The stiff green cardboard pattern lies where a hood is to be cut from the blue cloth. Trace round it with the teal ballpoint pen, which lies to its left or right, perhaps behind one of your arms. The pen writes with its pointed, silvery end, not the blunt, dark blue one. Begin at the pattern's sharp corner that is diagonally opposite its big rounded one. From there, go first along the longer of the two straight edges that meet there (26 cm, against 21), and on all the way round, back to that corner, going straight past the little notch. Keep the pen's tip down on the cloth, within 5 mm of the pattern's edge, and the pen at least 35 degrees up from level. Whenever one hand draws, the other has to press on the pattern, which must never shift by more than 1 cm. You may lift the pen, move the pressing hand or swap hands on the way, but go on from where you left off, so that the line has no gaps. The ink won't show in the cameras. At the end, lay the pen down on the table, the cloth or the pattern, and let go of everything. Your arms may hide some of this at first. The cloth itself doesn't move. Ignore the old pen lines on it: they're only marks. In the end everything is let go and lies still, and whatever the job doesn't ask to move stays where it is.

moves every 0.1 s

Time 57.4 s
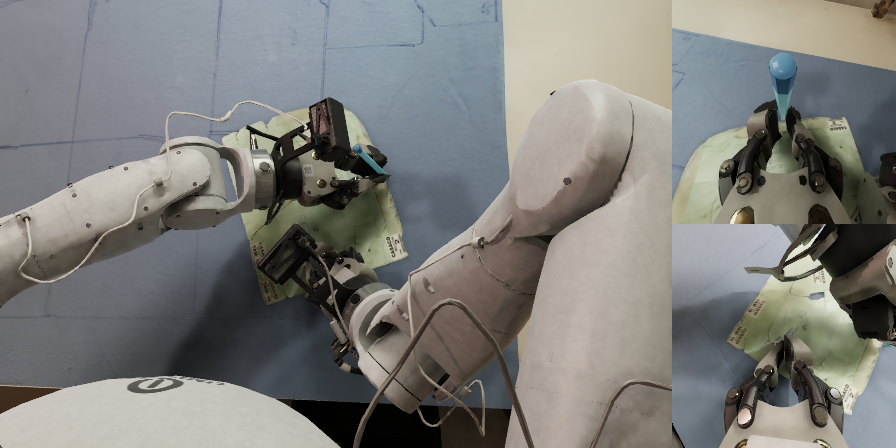C573 R442711290440559553567501575000e519609285 L470706318588545516521493402007e356640268

R507508497 L502501490497502498494
R507508497 L501501494
R506508497 L501501494499502499494
R506508497 L501500492498502499494
R507508497 L502500491498502499494
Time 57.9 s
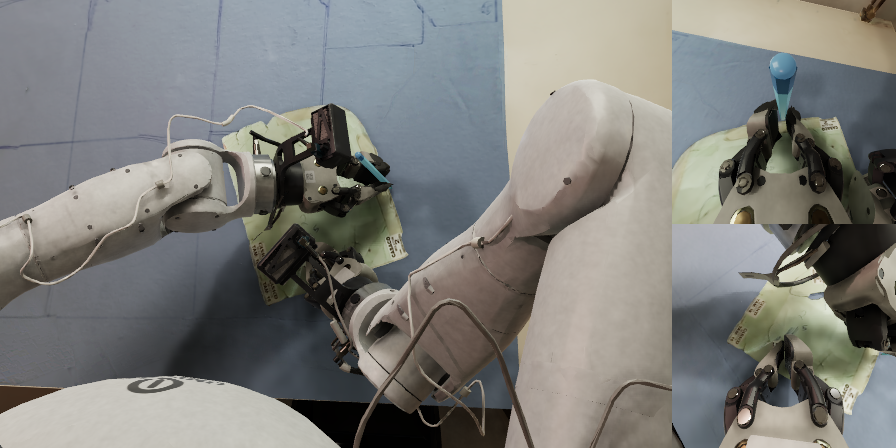C573 R442711290440559553567501575000e519609285 L471707315589543512518490402007e356641268

R507508497 L502501492498502499494
R506508497 L501501494
R506508497 L500500497
R507508497 L499500498
R507508497 L499501498
R506508497
R506508497
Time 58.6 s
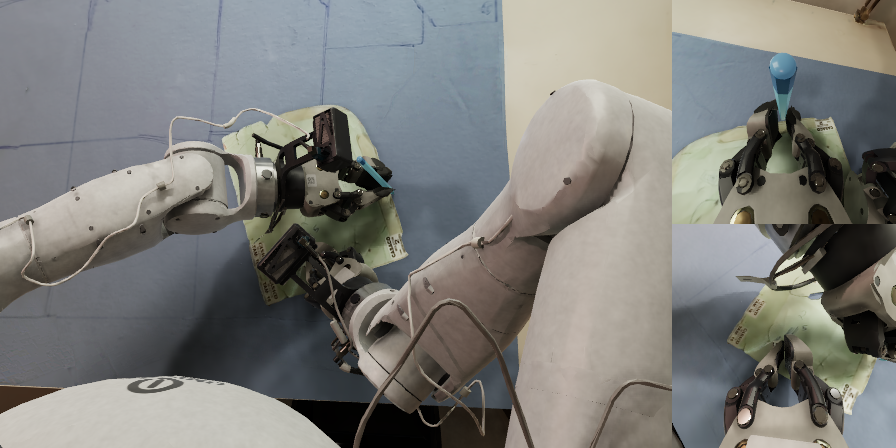C573 R442711290440559553567501575000e519609285 L472707314590543510517489402007e356641268

R507508497
R507508497
R506508497
R506508497 L500494500
R507508497 L500487500
R507508497 L501488502
R506508497 L502491504
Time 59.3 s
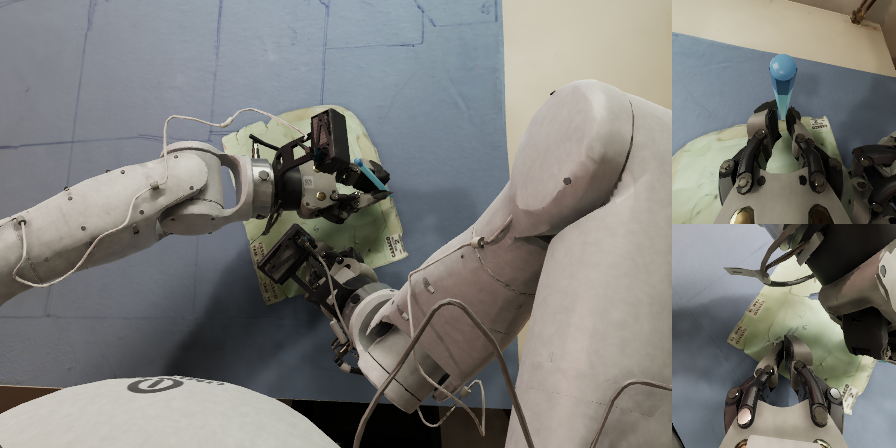C573 R442711290440559553567501575000e519609285 L471705312590544509516488402007e355640268

R502500500 L496491503501497500494
R498492503 L490488501502495502494
R511489504499497498500 L479489497502495502494
R523488505500492500500 L471490492501496501494
R534494505500493498500 L467494492501495502494
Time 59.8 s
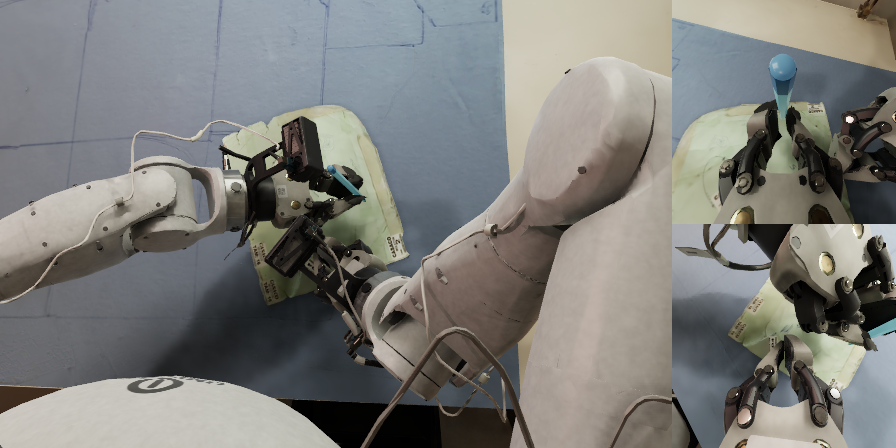C573 R447707291437562548562501579000e521600285 L461703310587547516524490403007e345637263

R536496512500493498500 L478495495501496502494
R535496516500492498500 L488495497501496501494
R538497523501492497500 L492495499502496501494
R526498516501495498500 L495496500502498501494
R522499522501495498500 L498496501501498501494
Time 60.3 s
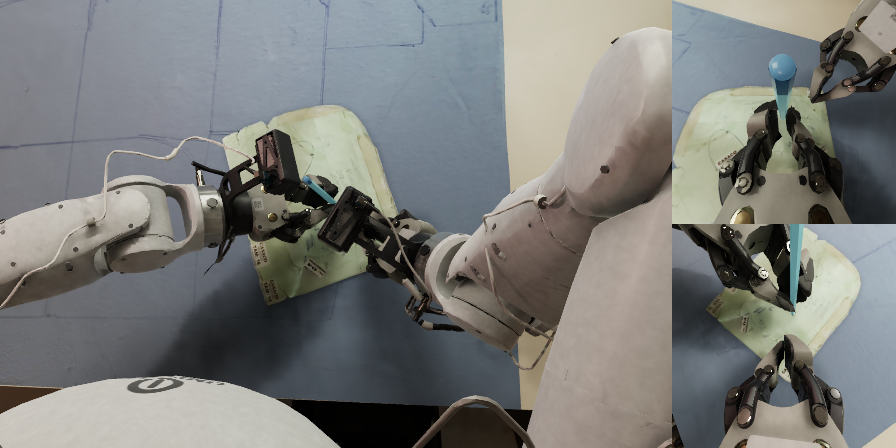C573 R461706297433563538551502586000e525589283 L454702308584550522529492405007e338635259

R520499526500492500500 L498496502501496501494
R526498536502491499500 L497496501501496501494e496502493
R519499525502495498500 L499496501
R510499528501495498500 L501496503502497501494
R503500531500492500500 L502496504502496502494
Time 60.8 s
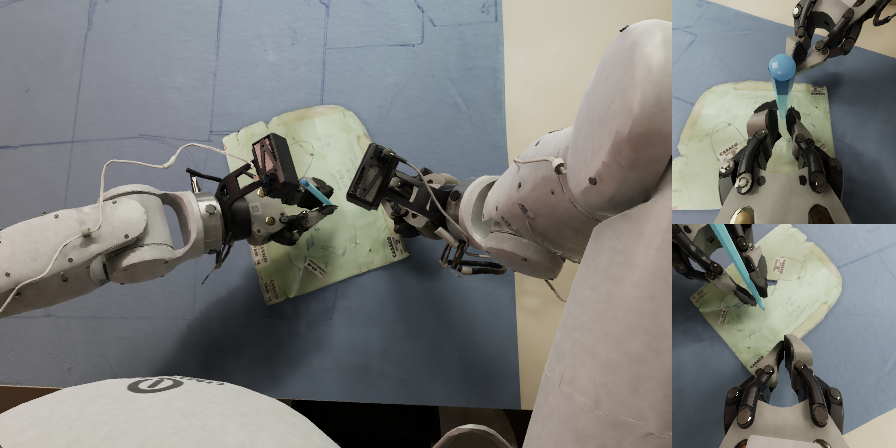C573 R468705310428564529539502592000e524586283 L453703308580553527535494406007e337635257

R504499541502491500500 L503495503501496501494
R503500527501494499500 L503495503501497500494
R495500526501494499500 L505495503501497501494
R486501528500492500500 L507496504502497501494
R482500536502491501500 L510494504502497501494
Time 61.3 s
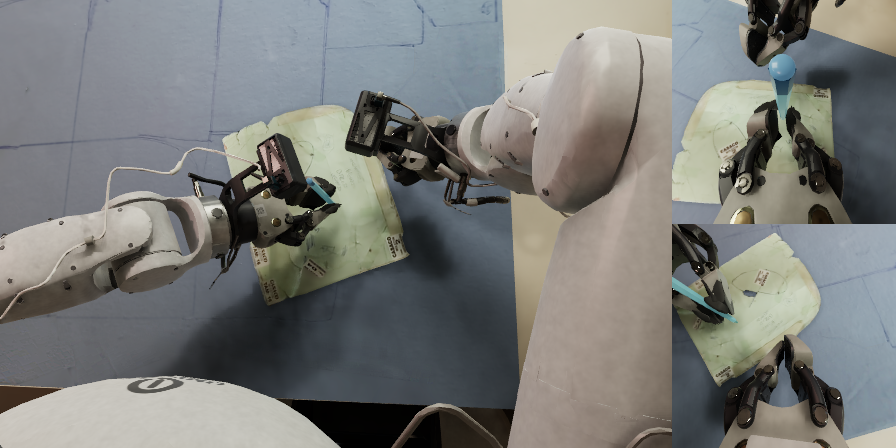C573 R465705325425563519526502597000e519590284 L453703308577556532540497408007e338636257

R488500524502494500500 L507495504
R483501519501494500500 L510495504501497500494
R474502518500491501500 L512496507502496501494
R467502523501490501500 L515495506502496501494
R478502515501494501500 L511495504
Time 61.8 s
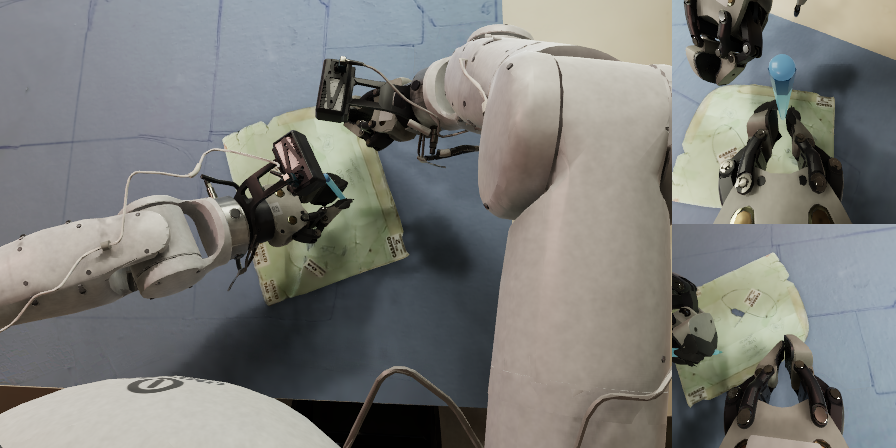C573 R454705335423563510513501599000e511599286 L457703310573558536545499411007e342639259

R476505510501494501500 L514495506501498501494
R470509507500492501500 L519496509501496502494
R468508507501492502500 L520493509502496501494
R483507505501496501500 L522497509502497501494
R494506503 L524501511502497501494
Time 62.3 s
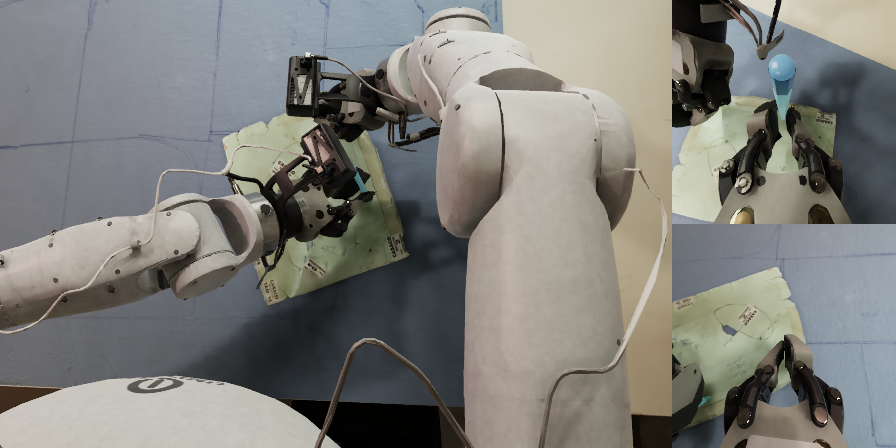C573 R444708337421561502503501600000e505608286 L465704312569560541550501413007e349642262

R498505502 L524500510502497500494
R498504501 L519500509502497500494
R499503501 L515500508
R499502501 L510498506
R500503499 L505496505
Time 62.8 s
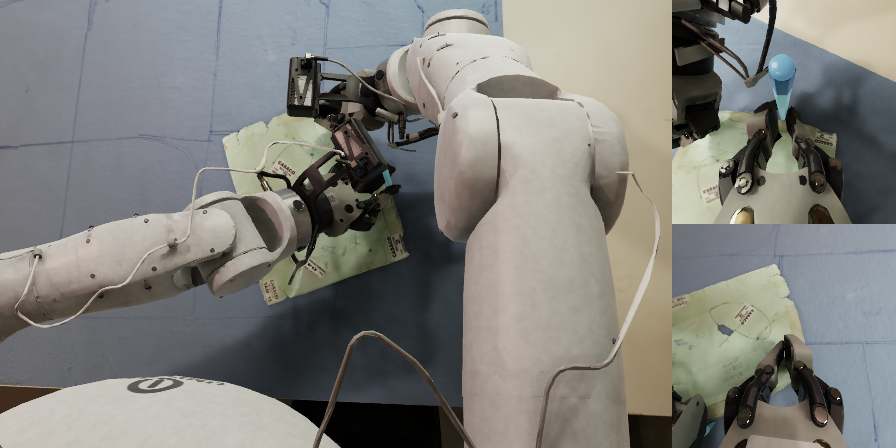C573 R444710338421561502503501600000e504610286 L472706315567560543552502415007e357644264

R500505496 L502495504
R501506495 L502495504
R502506494 L502495504
R503507494 L502495504
R504508493 L502496503
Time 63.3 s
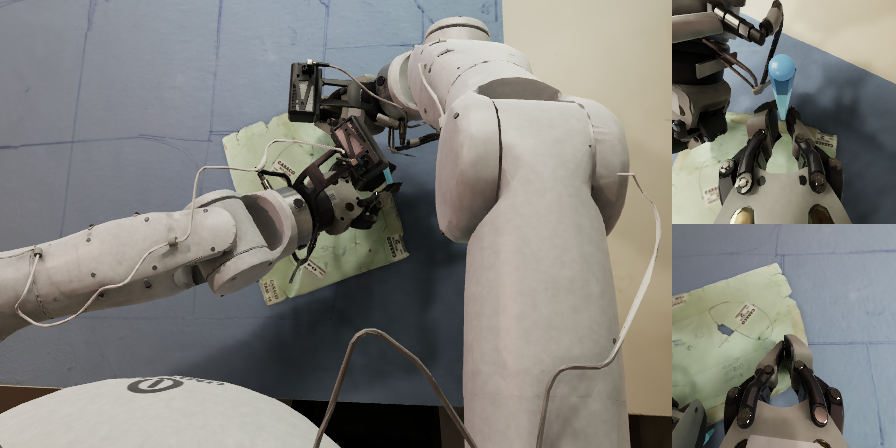C573 R443711337420560503504499600000e505611286 L472705315567560543552503415007e357644265

R504508493 L501498502
R504508493
R504508493
R504508493
R504508493
R504508493
R504508493
R504508493
R504508493
R504510491 L500502499
R505512490 L499505499
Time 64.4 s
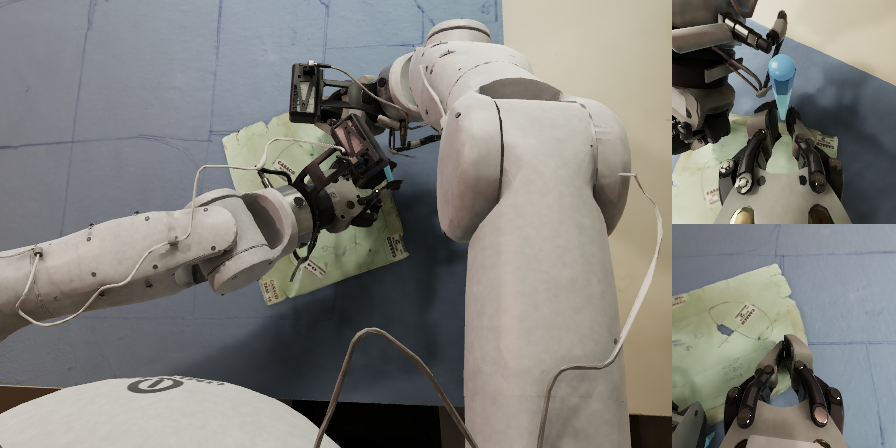C573 R443711337420560504504499600000e505611286 L473705316567559544553503415007e357644265

R505512490 L499506498
R505512490 L499507497
R505512490 L499505497
R505512490 L499505497
R505512490498499498500 L500503492500502500494
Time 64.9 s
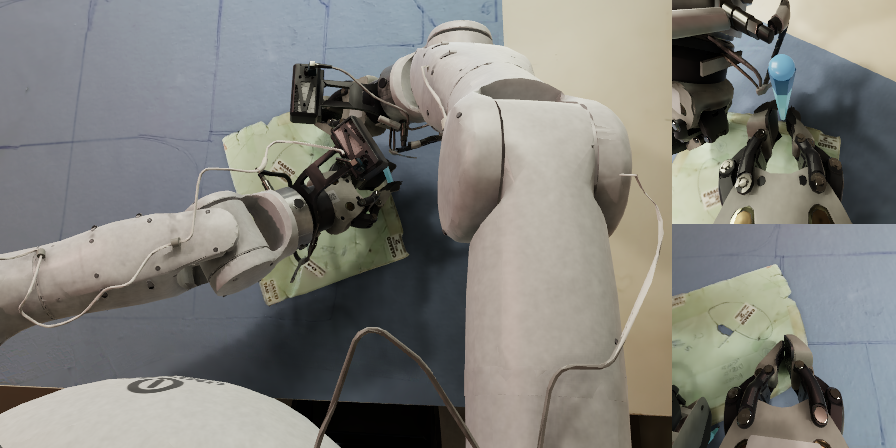C573 R443711337420559504504499600000e505611286 L472706316567559544553503415007e357645264

R505512490498499498500 L502503488501503500494
R505512490498499498500 L503502485501503499494
R505512490498499497500 L503502485500503499494
R505512490498499497500 L502502484500504499494
R505512490498499497500 L503502483501504499494
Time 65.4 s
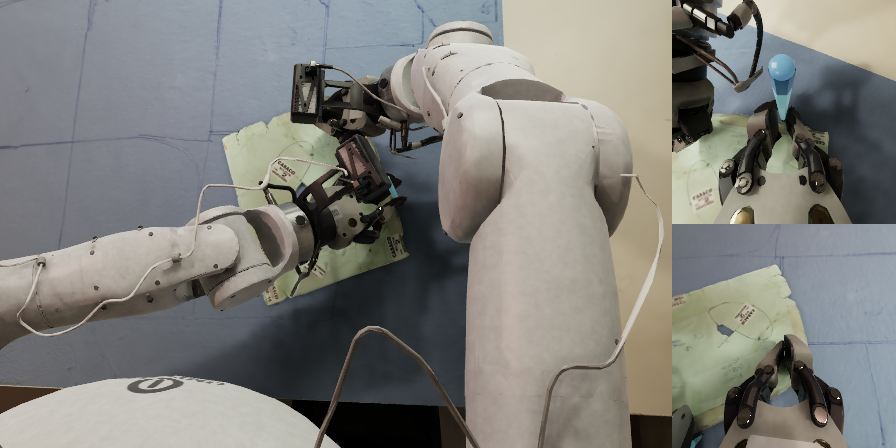C573 R443711337419559504504499600000e505611286 L474706310571557542548505412007e356645263

R505512490498499497500 L503503482500504500494
R505512490498499497500 L503502482499505500494
R505512490498499497500 L503501483499505501494
R505512490498499497500 L503502484499504501494
R505512490498499497500 L503501484499504501494
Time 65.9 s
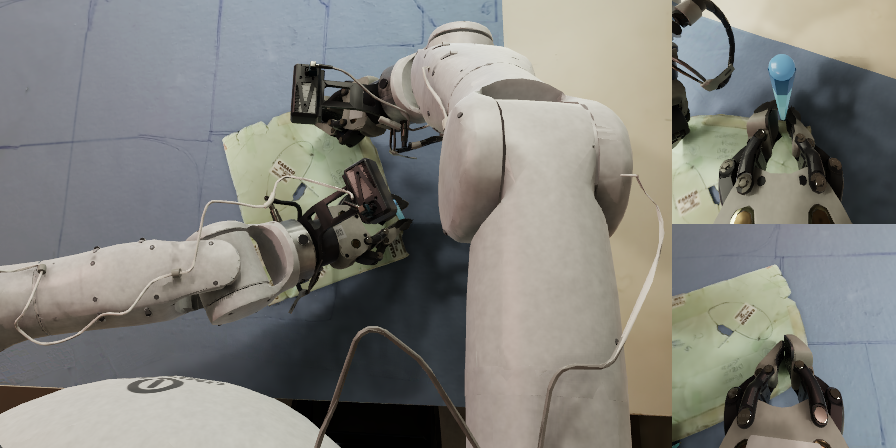C573 R443711337419559505504498600000e505611286 L476707303573557537543504410007e356645263

R505512490498499497500 L502501484499505501494
R505512490498499497500 L501501484499505500494
R505512490498499497500 L498501486500504500494
R505512490498499497500 L499501486501504499494
R505512490497499497500 L501502486501504498494e496504493
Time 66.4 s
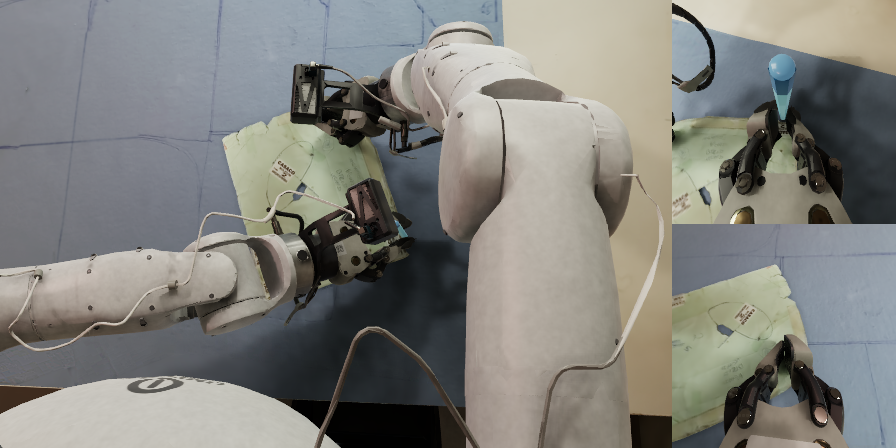C573 R443711337419559505504498600000e505611286 L477706297576556532535505407007e355645262

R505512490497499497500 L501503488500503498494e497505493
R505512490498499497500 L501502490
R505512490498499498500 L501501491500502499494
R505512490498499498500 L501501492
R505512490498499497500 L500502492499502499494
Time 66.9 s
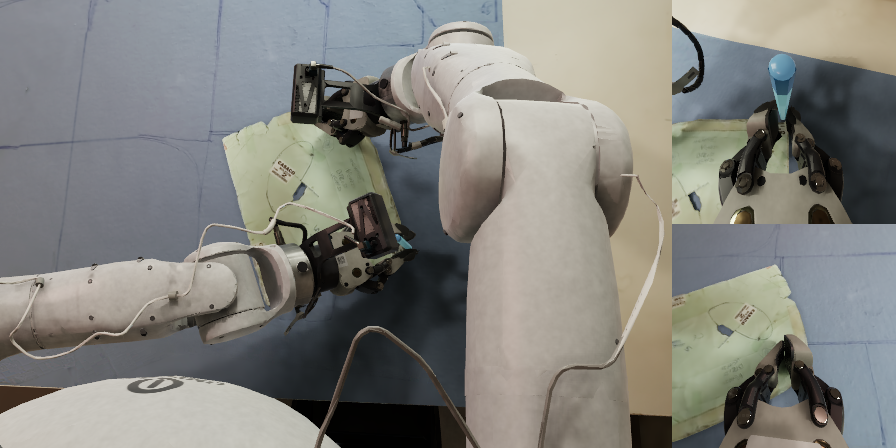C573 R443711337419559505505499600000e505611286 L478706293579554530533505406007e354646261

R505512490498499497500 L499501492499502499494
R505512490498499497500 L499502494
R505512490498499497500 L499502496
R505512490498499497500 L500501497
R505512490498499497500 L500501497
R505512490498499497500 L499502497
R505512490498499497500 L499502497
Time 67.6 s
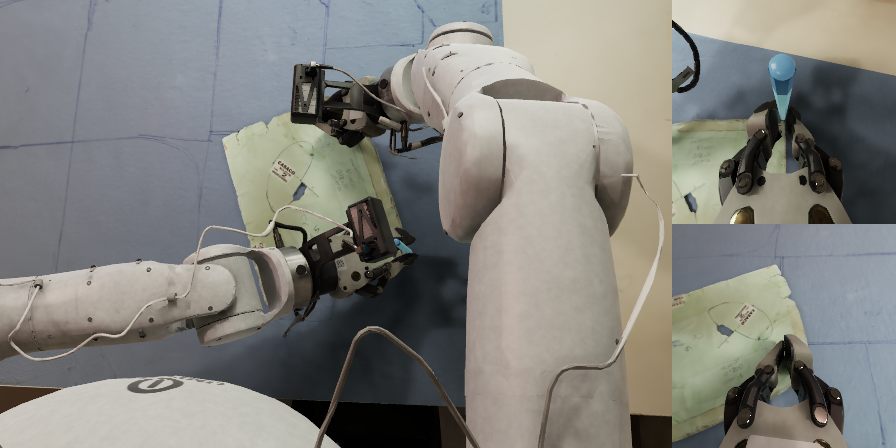C573 R443711337419559505505498600000e505611286 L478706292579554529532504405007e354646260

R505512490498499497500 L500501498
R505512490498499497500
R505512490497499497500
R505512490497499497500 L501496498
R505512490498499497500 L502491498
R505512490498499497500 L504492499500499508494
R505512490498499497500 L505496502500498516494
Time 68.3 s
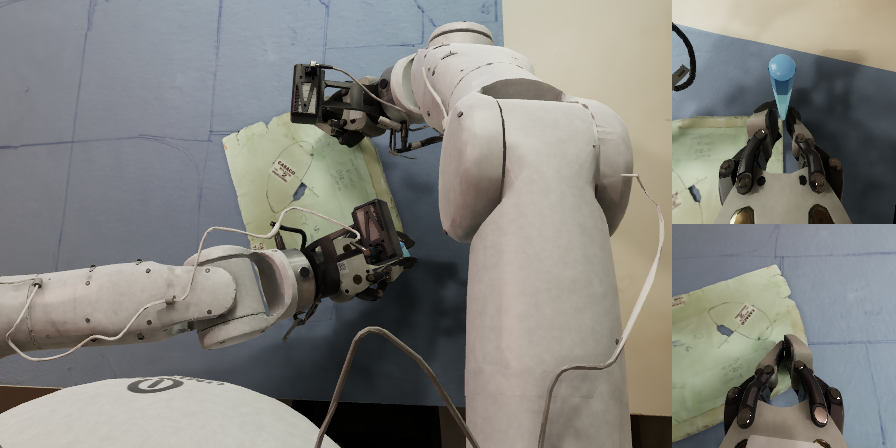C573 R443711337419559505505499600000e505611286 L478706291574561528532506405007e356646262

R505512490498499497500 L509494500500499517494
R505512490498499497500 L509495501499499518494
R505512490498499497500 L508496501499499518494
R505512490498499497500 L509496503500499518494
R505512490498499497500 L506501503500499519494
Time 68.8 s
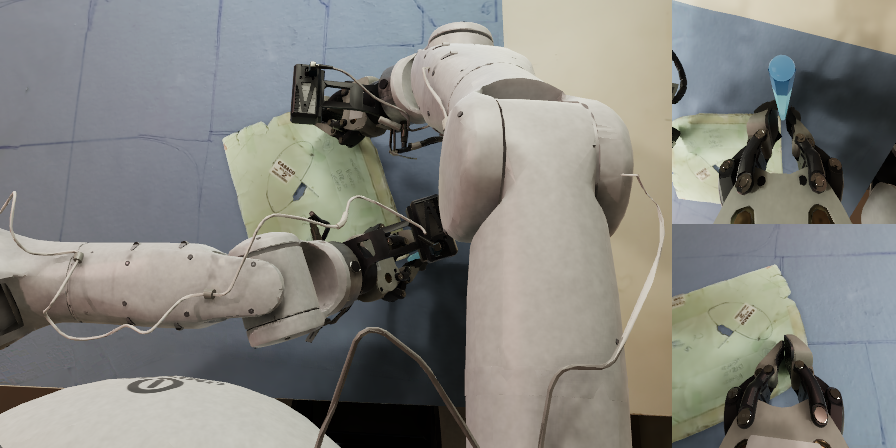C573 R443711337419559505505498600000e505611286 L480706290548584527530513406007e371643272

R505512490498499497500 L506502504500499519494
R505512490498499497500 L504501504500499511494e525497504
R505512490498499497500 L504498504e508501499
R505512490498499497500 L500500502
R505512490497499498500
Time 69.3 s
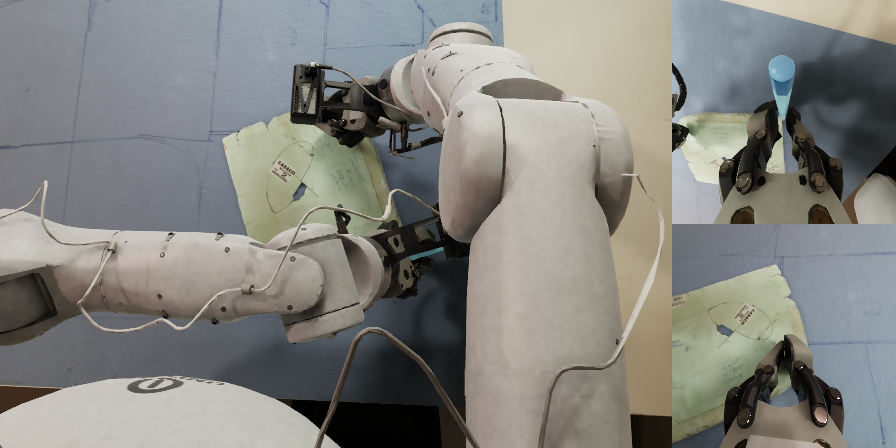C573 R443711337419559505505498600000e505611286 L481707290536589527529516406007e380641274

R505512490497499498500
R505512490498499497500
R505512490498499497500
R505512490498499497500
R505512490498499497500
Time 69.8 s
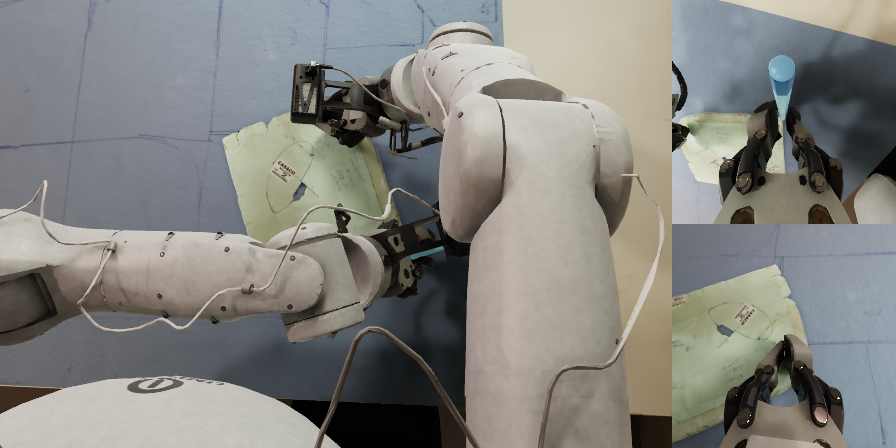C573 R443711337419559505505498600000e505611286 L481707291536589527529516406007e380641274

R505512490498499497500
R505512490498499497500 L500502500
R505512490498499497500 L500504501
R505512490498499497500 L500505500
R505512490498499497500 L500505500
R505512490498499497500 L500504499
R505512490498499497500 L500503499
